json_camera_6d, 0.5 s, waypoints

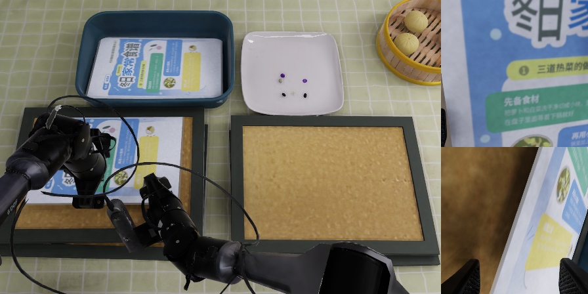R -127 90 839, -37 -32 87, -33 -83 -45, 50. L -236 61 838, -1 36 93, 1 -93 36, 93. Camera 866, 0 -41 -91
{"right": {"position": [-0.127, 0.090, 0.839], "rotation": [-0.870, 0.451, -0.197, -0.331, -0.832, -0.446], "gripper": 0.050}, "left": {"position": [-0.236, 0.061, 0.838], "rotation": [-1.000, -0.014, -0.001, 0.013, -0.935, 0.355], "gripper": 0.093}}

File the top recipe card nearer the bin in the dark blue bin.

{"right": {"position": [-0.126, 0.089, 0.835], "rotation": [-0.872, 0.444, -0.209, -0.317, -0.835, -0.450], "gripper": 0.041}, "left": {"position": [-0.275, 0.097, 0.799], "rotation": [-0.999, -0.043, 0.010, 0.044, -0.960, 0.278], "gripper": 0.041}}
